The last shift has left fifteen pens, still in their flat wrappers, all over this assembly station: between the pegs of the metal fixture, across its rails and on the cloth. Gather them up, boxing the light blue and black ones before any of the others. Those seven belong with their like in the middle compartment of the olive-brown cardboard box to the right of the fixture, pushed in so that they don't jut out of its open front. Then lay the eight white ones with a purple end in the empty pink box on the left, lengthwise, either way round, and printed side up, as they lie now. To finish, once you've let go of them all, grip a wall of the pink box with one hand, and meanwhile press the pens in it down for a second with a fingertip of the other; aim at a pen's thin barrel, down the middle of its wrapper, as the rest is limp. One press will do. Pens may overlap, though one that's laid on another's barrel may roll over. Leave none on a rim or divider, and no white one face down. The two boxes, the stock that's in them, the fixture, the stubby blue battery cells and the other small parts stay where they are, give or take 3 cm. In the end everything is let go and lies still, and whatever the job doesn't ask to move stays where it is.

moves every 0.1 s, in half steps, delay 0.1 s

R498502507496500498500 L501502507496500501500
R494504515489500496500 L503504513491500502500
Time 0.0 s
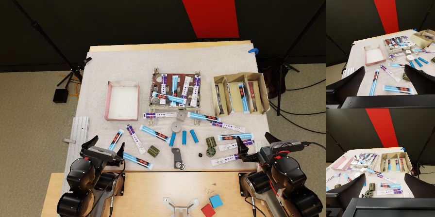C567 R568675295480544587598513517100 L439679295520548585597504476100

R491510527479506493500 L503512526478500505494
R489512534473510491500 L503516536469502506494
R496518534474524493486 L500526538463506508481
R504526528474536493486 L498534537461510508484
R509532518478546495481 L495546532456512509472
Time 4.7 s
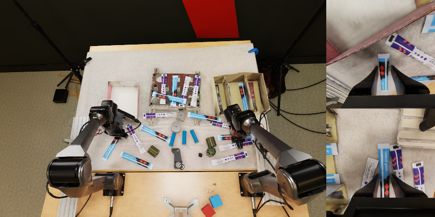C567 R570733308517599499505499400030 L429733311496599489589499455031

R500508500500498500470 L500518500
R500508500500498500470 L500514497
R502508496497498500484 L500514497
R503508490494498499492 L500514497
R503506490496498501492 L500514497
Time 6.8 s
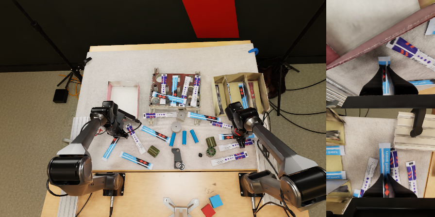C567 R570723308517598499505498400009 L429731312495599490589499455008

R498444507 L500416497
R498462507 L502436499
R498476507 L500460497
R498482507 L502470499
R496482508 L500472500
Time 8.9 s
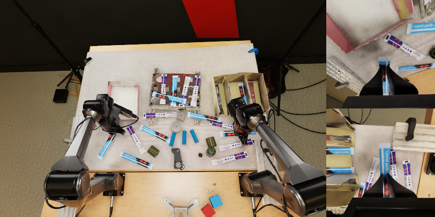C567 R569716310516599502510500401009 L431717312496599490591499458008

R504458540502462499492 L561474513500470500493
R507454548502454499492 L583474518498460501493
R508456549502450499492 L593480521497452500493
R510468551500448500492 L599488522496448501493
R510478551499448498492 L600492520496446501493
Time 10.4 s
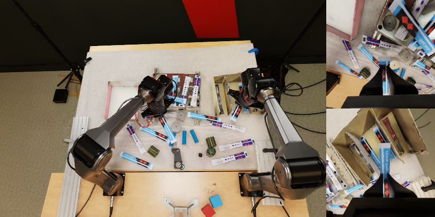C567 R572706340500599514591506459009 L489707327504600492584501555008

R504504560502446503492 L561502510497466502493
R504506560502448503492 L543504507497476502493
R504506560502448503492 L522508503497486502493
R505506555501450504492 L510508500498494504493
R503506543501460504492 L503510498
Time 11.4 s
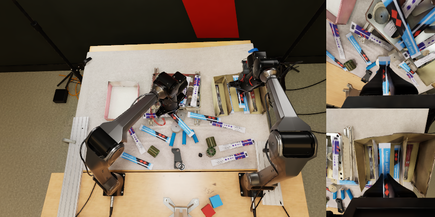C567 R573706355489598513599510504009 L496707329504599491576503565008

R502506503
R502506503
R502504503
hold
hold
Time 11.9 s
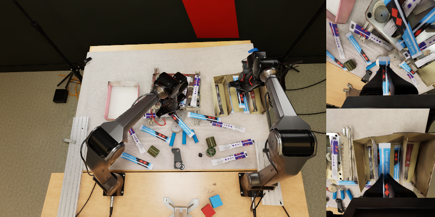C567 R573707355489599513599510504009 L497707328504599491576503565008

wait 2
R500516503
R498534507
R496570514
R495600517
R494608518
R492600516
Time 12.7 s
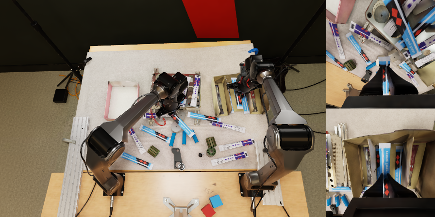C567 R573720357489599512599511504009 L497707329504599491576503565008

R493568513
R495544509
R495522504
R494512499
R495508497
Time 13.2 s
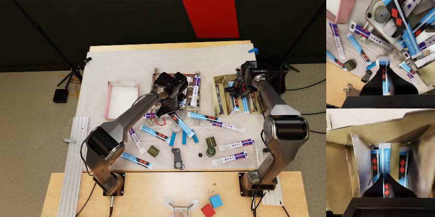C567 R573729359489599513599511504009 L497707329504599491576503565008

R495506497
R495506497
R495506497
R496506495
R496504498
hold
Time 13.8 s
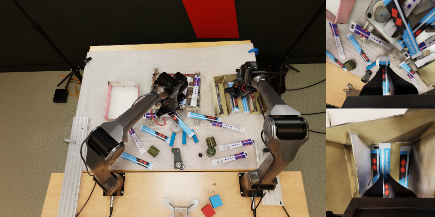C567 R573730359489599513599511504009 L497707329504599491576503565008

hold
hold
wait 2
R500500500500500500514
R500498500500500500508
R500498500500500500505
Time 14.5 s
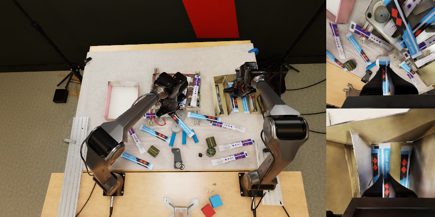C567 R573730359489599513599511504017 L497707329504599491576503565008

hold
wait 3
R502488499
R502478496
R503442490
R504408486
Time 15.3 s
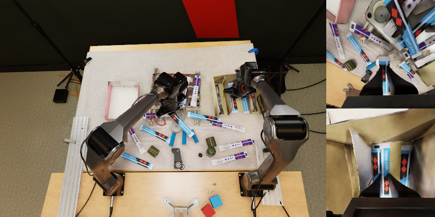C567 R573728358489599512599511504016 L497707329504599491576503565008

R498382478504496499500
R491374469504494499500
R464396447507486499506
R438420431509478498506
R412448414512468496509
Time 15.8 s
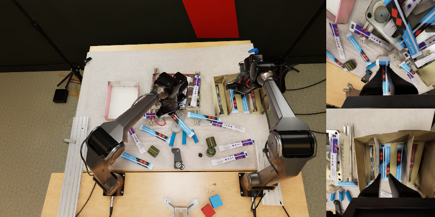C567 R568706352488598516599510510021 L497707329504599491576503565008

R399468404512464496506
R394476401513462494508
R396476406518464496505
R397474411519466498505
R395474412520466500500
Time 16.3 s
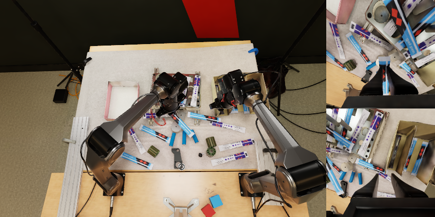C567 R545700332484597521593507537032 L497707329504599491576503565008

R395476412518466501500
R395476412518466501500
R402476417518470501500
R408478422518472504500
R433482444515480503500
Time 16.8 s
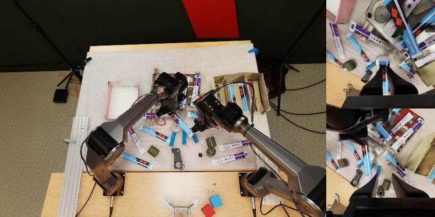C567 R521696312476593527579502562034 L497707329504599491576503565008

R455486462511486501500
R479492483508494501500
R492494496
R500494503
R502494503
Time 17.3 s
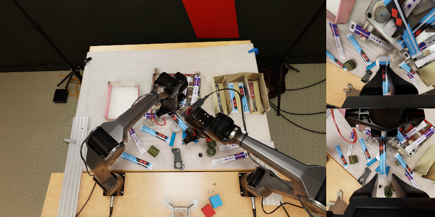C567 R517695308475593528575501566034 L497707329504599491576503565008

R504496505
R504496505
R502496503
hold
hold
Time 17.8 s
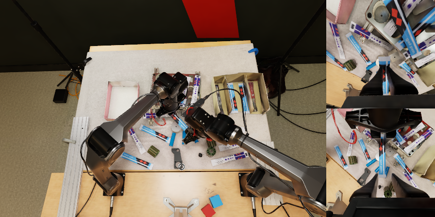C567 R517694308475592530576500565034 L497707329504599491576503565008

hold
hold
R494514505
R488528507
R477552513
R472574517
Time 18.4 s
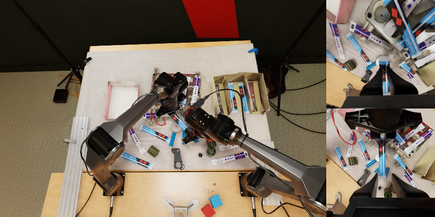C567 R516697309474591531576500565034 L497707329504599491576503565008

R474574515
R481564512
R487544510
R492530506
R495518504500498500466
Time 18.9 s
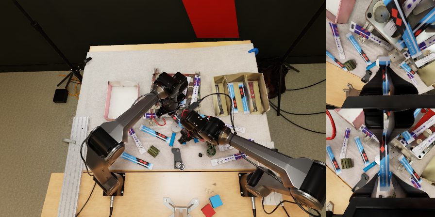C567 R512708312474592531576500565034 L497707329504599491576503565008

R498512501499498498466
R500510500499498498480
R500508500499500498492
R500510500499500498492
R500510500498500497492
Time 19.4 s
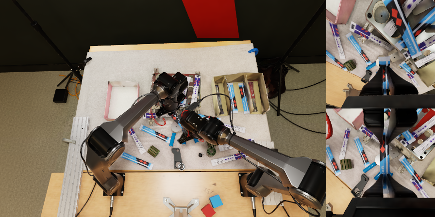C567 R512709312473591531576500565009 L496707329503600491576503565008

R500508500
R500508500
R500506500
R502504499
hold
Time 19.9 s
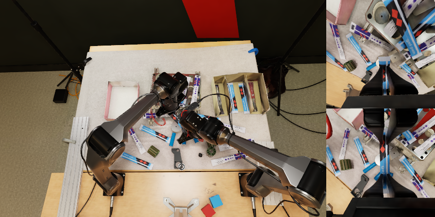C567 R512709312474591531576500565009 L496708329503600491576504565008

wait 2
L502498499500500497517
L502498499500500497517
L502498499499500498513
R500494500
R497492502
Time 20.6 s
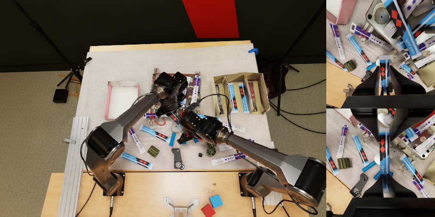C567 R512711312476592529576499565009 L496707329503600491576503565023

R497492502
R497492502 L495490504
R498492501 L490480510502500499500
R498494501 L477464529505500496500
R498494501 L463452544509500495500
